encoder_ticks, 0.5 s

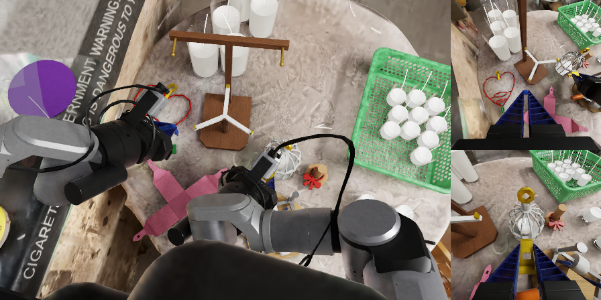R joints -69 -10 97 -87 -20 97 41, 372 -30 76, 68 -29 -67, -38 -92 0, 29. L joints -69 86 -98 -132 5 38 0, 389 199 191, 64 -30 -71, -42 -91 0, 10. Camera 138 7 914, 30 9 -95, 27 -96 0
1258,1937,3148,1058,1817,3154,2513,29,1260,3026,935,540,2105,2485,2047,10

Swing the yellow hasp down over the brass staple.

1249,1932,3138,1014,1807,3194,2518,40,1260,3026,935,540,2105,2485,2047,0
